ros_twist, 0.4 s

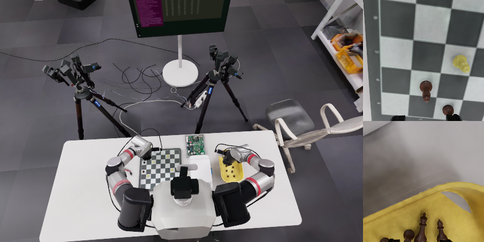R 331 -347 79, 8 19 -98, 90 -45 -1, 30. L 401 248 89, 0 0 -100, -99 -13 0, 29. Camera -90 7 1497, 48 -2 -88, -6 -100 -1

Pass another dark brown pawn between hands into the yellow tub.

right_twist: {linear: {x: -0.022, y: 0.014, z: 0.164}, angular: {x: 0.82, y: -0.34, z: 0.22}}
right_gripper: {position: 0.030}
left_twist: {linear: {x: -0.003, y: -0.002, z: -0.077}, angular: {x: 0.00, y: 0.00, z: 0.00}}
left_gripper: {position: 0.030}
